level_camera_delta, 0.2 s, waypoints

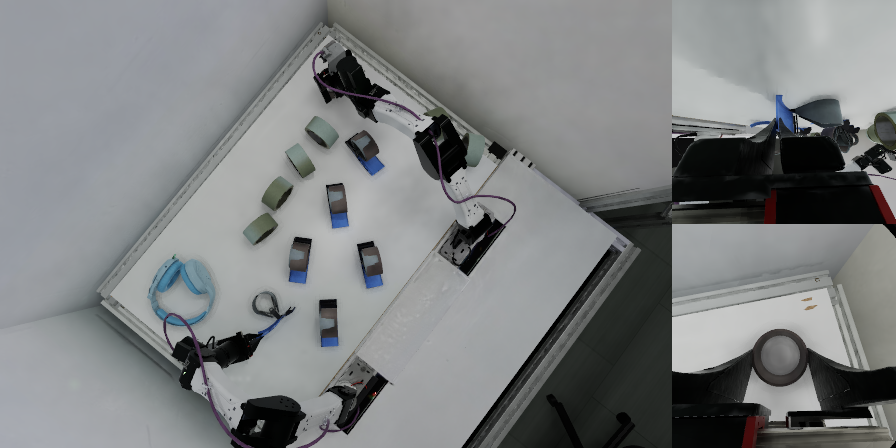R -8 1137 537, -53 54 65, 77 -1 63, 82. L -226 1142 -260, 32 94 12, -33 0 94, 4. Camera 1184, 1 100 7, 100 -1 0

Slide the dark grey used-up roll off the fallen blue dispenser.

R496488506504497504496 L500500500500499500496
